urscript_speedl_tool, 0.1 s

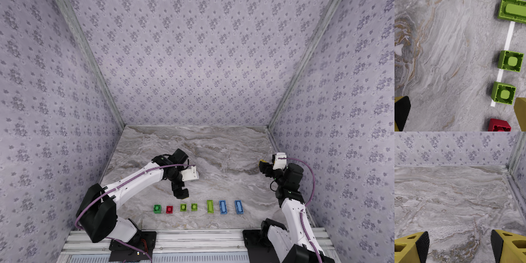R 390 691 439, -4 36 93, 100 1 4, 53. L -46 760 334, 34 94 6, 21 -2 -98, 92. Camera 875, 2 73 68, 100 -3 0

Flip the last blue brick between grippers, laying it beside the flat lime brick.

halt
